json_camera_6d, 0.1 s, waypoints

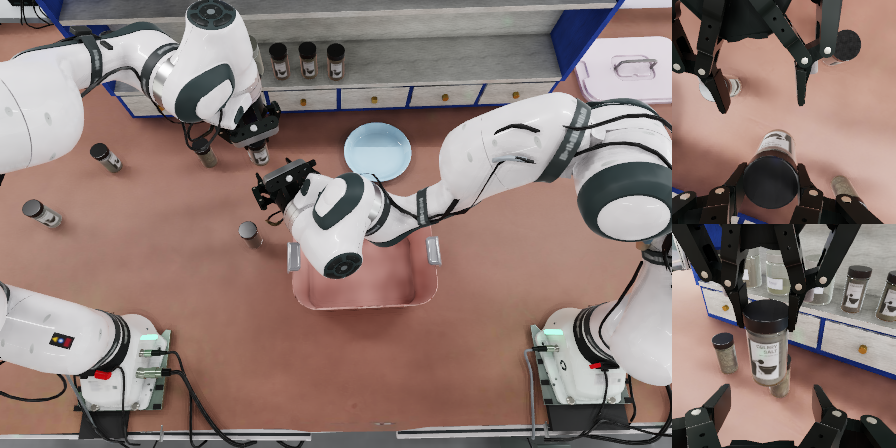R -142 -123 961, -45 -56 70, 86 -48 17, 72. L -179 -187 938, 0 34 94, -91 38 -14, 45. Camera 1045, -1 -35 -94
{"right": {"position": [-0.142, -0.123, 0.961], "rotation": [-0.234, -0.680, -0.694, 0.863, -0.475, 0.174], "gripper": 0.072}, "left": {"position": [-0.179, -0.187, 0.938], "rotation": [0.409, 0.858, -0.311, -0.912, 0.385, -0.140], "gripper": 0.045}}

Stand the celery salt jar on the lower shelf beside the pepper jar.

{"right": {"position": [-0.142, -0.123, 0.961], "rotation": [-0.235, -0.676, -0.699, 0.866, -0.473, 0.166], "gripper": 0.072}, "left": {"position": [-0.177, -0.189, 0.942], "rotation": [0.404, 0.857, -0.320, -0.915, 0.382, -0.133], "gripper": 0.004}}
